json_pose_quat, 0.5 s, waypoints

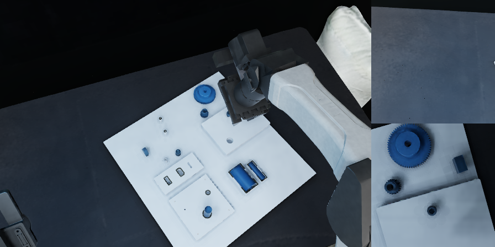R 426 -254 87, 32 -1 -95, -2 -100 0, 35. L 330 251 208, 73 0 -69, 1 -100 2, 74. Camera 148 7 755, 42 -18 -89, -37 -93 1
{"right": {"position": [0.426, -0.254, 0.087], "rotation": [0.003, 0.986, -0.010, 0.164], "gripper": 0.035}, "left": {"position": [0.330, 0.251, 0.208], "rotation": [0.005, 0.919, 0.008, 0.395], "gripper": 0.074}}

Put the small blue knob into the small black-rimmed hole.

{"right": {"position": [0.437, -0.253, 0.083], "rotation": [-0.001, 0.986, 0.000, 0.168], "gripper": 0.034}, "left": {"position": [0.330, 0.250, 0.208]}}
